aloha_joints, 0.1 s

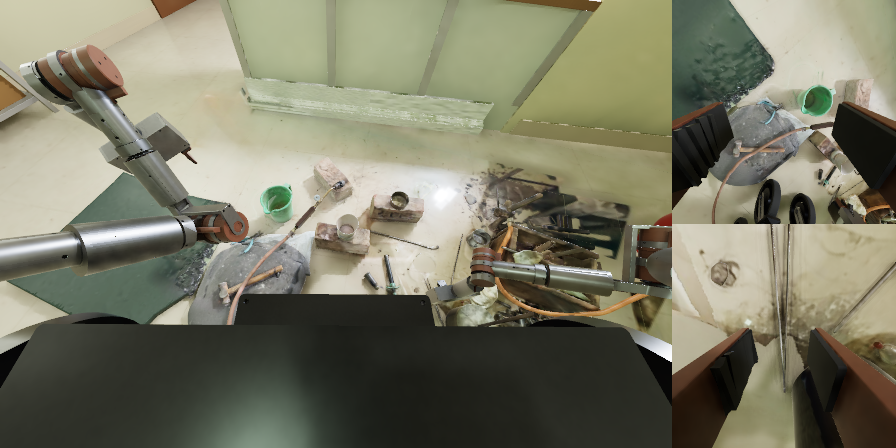R joints -77 42 22 -103 32 63 62, 307 -402 56, 1 0 -100, 15 -99 0, 38. L joints -132 -107 74 -120 34 135 -18, 589 442 465, 30 0 -95, 60 -77 19, 72. Torso joints 10. Base. Camera 154 -1 930, 48 0 -88, 1 -100 1
[-2.301, -1.864, 1.289, -2.094, 0.590, 2.353, -0.307, 1.00, -1.342, 0.738, 0.384, -1.789, 0.564, 1.100, 1.081, 0.53, 0.010, 0.000, 0.000, 0.000]

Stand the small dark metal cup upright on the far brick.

[-2.301, -1.864, 1.289, -2.094, 0.590, 2.353, -0.307, 1.00, -1.351, 0.756, 0.384, -1.747, 0.556, 1.074, 1.068, 0.53, 0.010, 0.000, 0.000, 0.000]
